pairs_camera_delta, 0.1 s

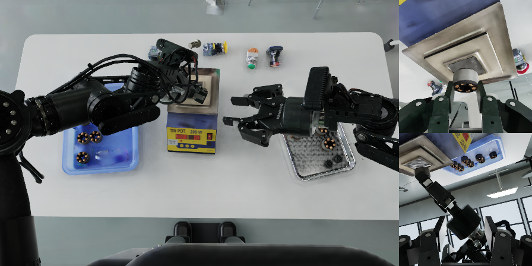R 69 -47 624, -87 -11 48, -36 82 -46, 51. L -18 -127 770, 32 -19 93, -85 -48 19, 33. Camera 859, -3 -28 -96

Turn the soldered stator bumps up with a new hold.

R: position x=-6 y=-11 z=+3 rotation rx=+0.9 ry=-0.5 rz=-0.4 grip=+1 | L: position x=+1 y=-2 z=-28 rotation rx=-2.5 ry=+2.1 rz=-2.5 grip=-11
